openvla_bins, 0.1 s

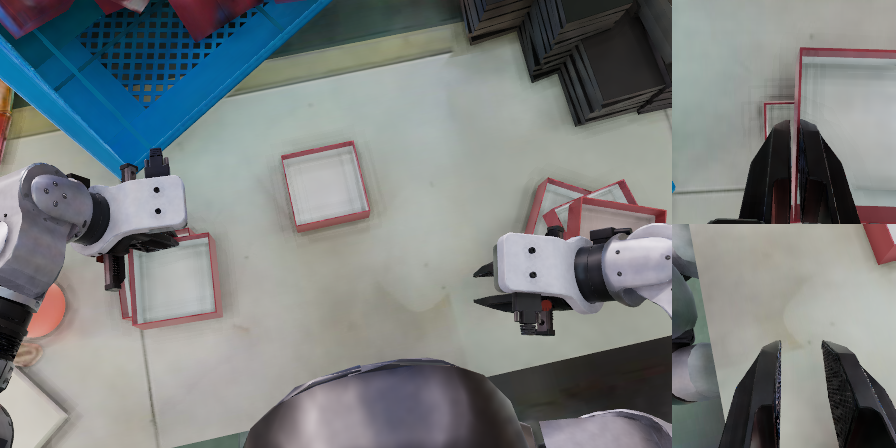R 147 64 601, -66 17 73, 4 -96 27, 21. L -176 18 655, 43 20 88, 16 94 -29, 2. Camera 708, 0 -22 -98

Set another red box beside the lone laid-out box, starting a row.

138 127 123 128 129 131 67 131 120 126 131 127 127 2
